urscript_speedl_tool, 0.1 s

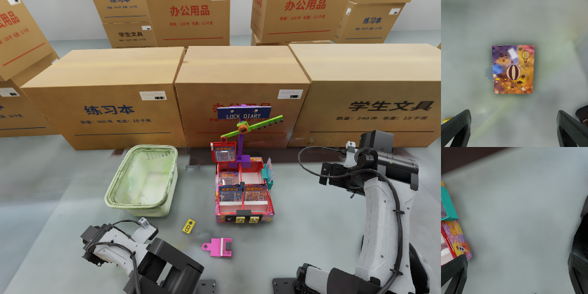R 374 526 327, 16 89 43, 93 0 -36, 97. L -297 750 174, 9 98 15, 89 -1 -46, 80. Camera 822, -2 73 68, 100 2 0

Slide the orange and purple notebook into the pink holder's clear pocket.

speedl(in_tool([0.005, 0.006, 0.003, -0.03, 0.00, 0.01]), a=5) # right
rq_move(1) # right
speedl(in_tool([0.000, -0.007, 0.024, 0.03, -0.01, -0.03]), a=5) # left
rq_move(48) # left
